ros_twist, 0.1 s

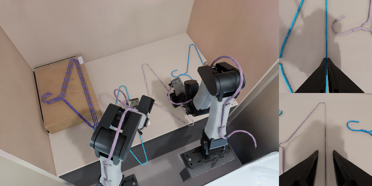R 339 -218 13, 76 13 -64, 17 -99 0, 35. L 271 12 14, 43 -4 -90, -10 -99 -1, 3. Camera -110 143 945, 47 -19 -86, -37 -93 0

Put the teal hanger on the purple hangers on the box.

right_twist: {linear: {x: 0.000, y: 0.000, z: 0.000}, angular: {x: 0.00, y: 0.00, z: 0.00}}
right_gripper: {position: 0.034}
left_twist: {linear: {x: 0.001, y: 0.002, z: 0.010}, angular: {x: 0.00, y: 0.00, z: 0.00}}
left_gripper: {position: 0.000}
